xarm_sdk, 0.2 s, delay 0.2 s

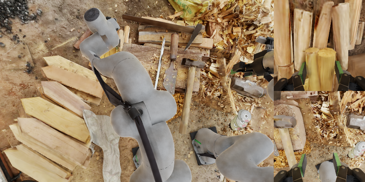R 353 -288 330, 0 0 -100, -41 -91 -1, 61. L 700 255 41, -6 -17 -98, -36 -92 18, 64. Camera 328 275 1031, 7 -11 -99, -23 -97 9
right.set_servo_cartesian([353.2, -287.7, 330.4, -179.7, -0.1, -24.0])
right.set_gripper_position(587)
left.set_servo_cartesian([699.8, 255.3, 40.7, 169.7, -0.2, -21.4])
left.set_gripper_position(623)

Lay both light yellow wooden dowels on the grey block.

right.set_servo_cartesian([353.1, -287.8, 330.4, -179.6, -0.1, -24.0])
left.set_servo_cartesian([698.8, 255.2, 40.7, 169.5, 0.0, -21.4])
left.set_gripper_position(233)
